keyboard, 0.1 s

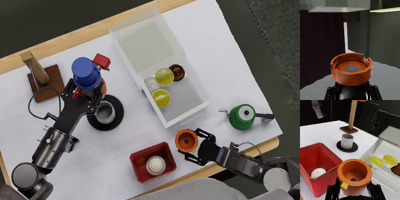R 103 1130 182, -85 30 42, 40 -14 91, 52. L -145 953 299, 46 1 89, -89 0 46, 48. Camera 1214, 0 97 26, 100 0 0

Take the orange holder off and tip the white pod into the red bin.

R> d2 f8 s1 k1 j1 x15 L> x14
